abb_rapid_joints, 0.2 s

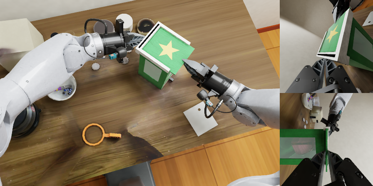R joints 3 -15 -72 -96 -19 -3 -69, 384 -282 207, 81 59 0, 0 0 100, 4. L joints 18 -78 19 -53 -15 -38 -3, 506 -176 206, 12 -96 -27, -53 16 -83, 0. Camera 142 -34 870, 26 -11 -96, -27 -96 4
T_ROB_R: MoveAbsJ [2.9,-15.4,-71.9,-95.9,-19.0,-2.8,-68.6], vmax, fine, tool0;
T_ROB_R: g_MoveTo 3.8;
T_ROB_L: MoveAbsJ [17.5,-77.6,18.8,-53.1,-15.4,-38.0,-2.8], vmax, fine, tool0;
T_ROB_L: g_MoveTo 0.0;

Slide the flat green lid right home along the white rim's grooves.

T_ROB_R: MoveAbsJ [2.7,-16.3,-71.4,-96.0,-18.4,-2.6,-68.4], vmax, fine, tool0;
T_ROB_R: g_MoveTo 0.0;
T_ROB_L: MoveAbsJ [17.5,-77.7,18.8,-53.3,-15.4,-37.9,-2.8], vmax, fine, tool0;
